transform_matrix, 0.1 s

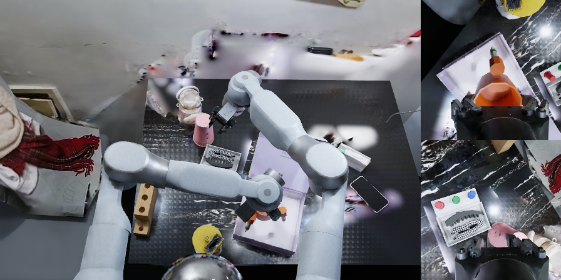R 659 -14 190, 8 30 -95, 55 78 29, 33. L 374 -184 186, 19 -15 -97, 72 69 3, 84. Camera -31 -5 1344, 49 0 -87, 3 -100 1
right matrix: -0.833 0.547 0.079 0.659 0.543 0.784 0.299 -0.014 0.102 0.292 -0.951 0.190; gripper: 0.033
left matrix: -0.668 0.719 0.191 0.374 0.703 0.694 -0.152 -0.184 -0.242 0.033 -0.970 0.186; gripper: 0.084

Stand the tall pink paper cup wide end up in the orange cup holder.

right gripper: 0.034
left matrix: -0.665 0.717 0.211 0.382 0.711 0.694 -0.116 -0.181 -0.229 0.073 -0.971 0.182; gripper: 0.043
